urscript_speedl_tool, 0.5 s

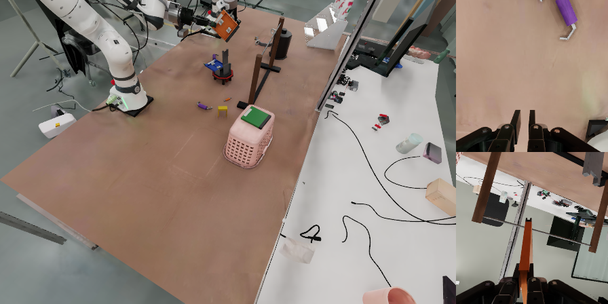R -44 494 1155, 98 16 -12, 7 28 96, 12. L 69 698 1556, 12 96 24, -90 0 44, 14. Camera 871, 5 81 58, 100 -6 0

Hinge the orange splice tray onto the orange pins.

speedl(in_tool([0.029, 0.123, -0.048, -0.25, 0.25, -0.59]), a=5) # right
rq_move(254) # right
speedl(in_tool([0.000, 0.000, 0.000, 0.00, 0.00, 0.00]), a=5) # left
rq_move(215) # left
